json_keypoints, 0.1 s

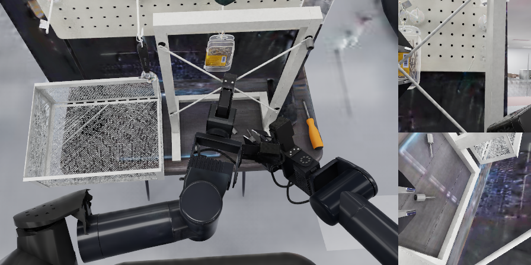R 497 -158 63, 69 47 -54, 57 -82 0, 22. L 537 -80 281, 97 -25 -1, -1 0 -100, 34. Camera 137 0 925, 41 -1 -91, -3 -100 0
{"right": {"points": [413.8, -215.2, 127.7, 485.1, -141.0, 62.6, 508.9, -175.7, 62.7]}, "left": {"points": [421.2, -50.0, 282.3, 537.1, -79.9, 254.0, 537.6, -80.1, 308.1]}}

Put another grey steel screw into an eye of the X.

{"right": {"points": [426.3, -204.1, 124.8, 497.5, -130.2, 59.1, 521.2, -164.9, 59.3]}, "left": {"points": [421.2, -50.0, 281.9, 537.2, -80.0, 270.6, 537.4, -80.0, 290.6]}}
